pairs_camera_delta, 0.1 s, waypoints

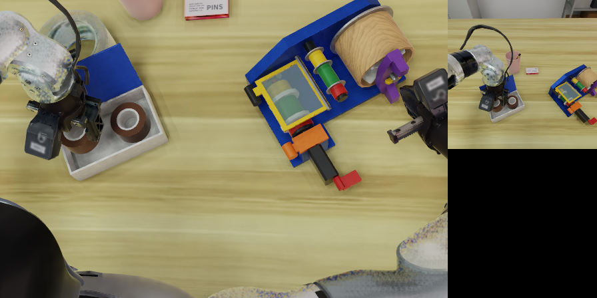R 233 -72 832, -31 -55 78, -88 47 -2, 0. L -200 -26 887, 2 40 91, 95 29 -15, 53. Camera 877, -14 -30 -94

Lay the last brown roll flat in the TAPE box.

R: position x=+0 y=+0 z=+0 rotation rx=-0.8 ry=+0.3 rz=+0.2 | L: position x=-2 y=-3 z=+0 rotation rx=+0.4 ry=+0.2 rz=-0.1 grip=-5
